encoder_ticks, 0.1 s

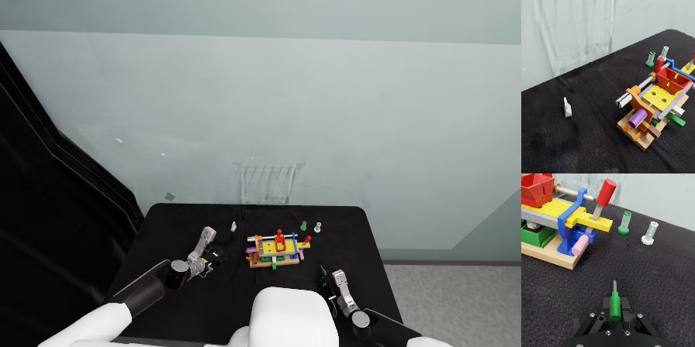R joints 26 70 -81 -108 49 -17 -30, 424 -230 71, 88 32 -35, 40 -90 17, 11. L joints -83 89 106 -123 -79 18 4, 432 234 178, 66 -42 -62, -54 -84 0, 0. Camera -79 65 1197, 70 2 -71, 5 -100 3
2347,2848,1128,815,2609,1853,1708,11,1108,3063,3258,653,1146,2250,2096,0

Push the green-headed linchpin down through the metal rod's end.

2382,2891,1133,795,2556,1906,1762,0,1108,3063,3258,653,1146,2250,2096,0
